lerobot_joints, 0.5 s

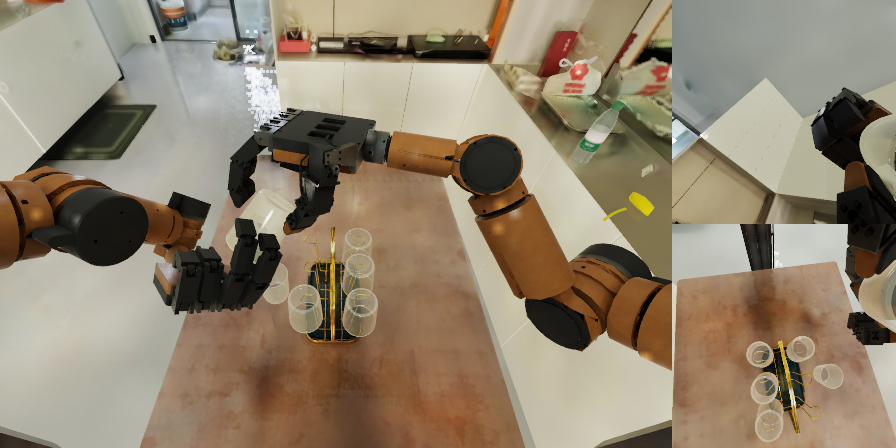R joints 152 -98 -95 -70 55 51 -24, 451 86 434, -38 23 -90, -78 -60 18, 89, tips -93 -64 157, -130 -157 153, -108 -179 151, -38 -90 42, -19 -109 36. L joints -148 -98 83 19 -90 122 -79, 441 124 409, 66 -43 61, -69 -4 72, 46, tips -87 64 156, -121 142 141, -82 146 147, -37 90 42, -19 109 34. Torso joints 625. Base. Head 0 49. Camera 99 3 799, 67 -2 -74, -1 -100 2
{"right_j1.pos": 152.0, "right_j2.pos": -97.8, "right_j3.pos": -94.6, "right_j4.pos": -69.7, "right_j5.pos": 54.8, "right_j6.pos": 50.7, "right_j7.pos": -23.5, "right_grip.pos": 59, "right_thumb_x.pos": -92.9, "right_thumb_y.pos": -64.2, "right_thumb_z.pos": 156.9, "right_index_x.pos": -130.3, "right_index_y.pos": -156.8, "right_index_z.pos": 152.7, "right_middle_x.pos": -107.5, "right_middle_y.pos": -178.9, "right_middle_z.pos": 150.6, "right_ring_x.pos": -37.5, "right_ring_y.pos": -90.5, "right_ring_z.pos": 42.0, "right_little_x.pos": -18.6, "right_little_y.pos": -109.0, "right_little_z.pos": 35.7, "left_j1.pos": -148.0, "left_j2.pos": -97.8, "left_j3.pos": 83.0, "left_j4.pos": 18.7, "left_j5.pos": -90.1, "left_j6.pos": 121.9, "left_j7.pos": -78.6, "left_grip.pos": 30, "left_thumb_x.pos": -86.9, "left_thumb_y.pos": 64.1, "left_thumb_z.pos": 155.9, "left_index_x.pos": -120.6, "left_index_y.pos": 141.9, "left_index_z.pos": 140.9, "left_middle_x.pos": -82.4, "left_middle_y.pos": 146.0, "left_middle_z.pos": 146.7, "left_ring_x.pos": -37.1, "left_ring_y.pos": 90.5, "left_ring_z.pos": 41.9, "left_little_x.pos": -18.8, "left_little_y.pos": 109.1, "left_little_z.pos": 33.7, "t1.pos": 624.8, "forward.pos": 0.0, "left.pos": 0.0, "turn_left.pos": 0.0, "pan.pos": 0.0, "tilt.pos": 48.6}

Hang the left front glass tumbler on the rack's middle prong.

{"right_j1.pos": 152.3, "right_j2.pos": -97.7, "right_j3.pos": -94.7, "right_j4.pos": -68.9, "right_j5.pos": 55.0, "right_j6.pos": 50.4, "right_j7.pos": -23.8, "right_grip.pos": 29, "right_thumb_x.pos": -92.8, "right_thumb_y.pos": -63.4, "right_thumb_z.pos": 157.5, "right_index_x.pos": -120.1, "right_index_y.pos": -143.3, "right_index_z.pos": 148.9, "right_middle_x.pos": -78.7, "right_middle_y.pos": -141.1, "right_middle_z.pos": 148.6, "right_ring_x.pos": -37.6, "right_ring_y.pos": -90.6, "right_ring_z.pos": 41.9, "right_little_x.pos": -18.8, "right_little_y.pos": -109.2, "right_little_z.pos": 35.6, "left_j1.pos": -148.1, "left_j2.pos": -97.8, "left_j3.pos": 83.0, "left_j4.pos": 18.7, "left_j5.pos": -90.1, "left_j6.pos": 121.9, "left_j7.pos": -78.5, "left_grip.pos": 27, "left_thumb_x.pos": -85.0, "left_thumb_y.pos": 63.9, "left_thumb_z.pos": 155.7, "left_index_x.pos": -120.4, "left_index_y.pos": 141.2, "left_index_z.pos": 139.7, "left_middle_x.pos": -82.5, "left_middle_y.pos": 146.1, "left_middle_z.pos": 146.8, "left_ring_x.pos": -37.1, "left_ring_y.pos": 90.5, "left_ring_z.pos": 41.9, "left_little_x.pos": -18.6, "left_little_y.pos": 109.1, "left_little_z.pos": 34.1, "t1.pos": 624.8, "forward.pos": 0.0, "left.pos": 0.0, "turn_left.pos": 0.0, "pan.pos": 0.0, "tilt.pos": 48.5}
